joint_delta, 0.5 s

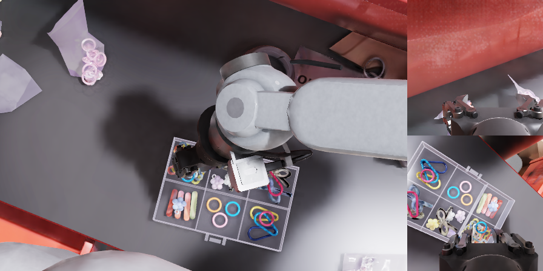R joints 29 74 -98 107 -31 26 -35, 254 59 43, -17 20 -96, -60 75 27, 37. L joints 97 -67 -89 -116 -5 29 72, 300 454 204, 75 -29 -59, -40 -92 -5, 89. Camera 118 -14 1052, 19 7 -98, 36 -93 0

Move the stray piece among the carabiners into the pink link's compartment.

R491511500510529439459495
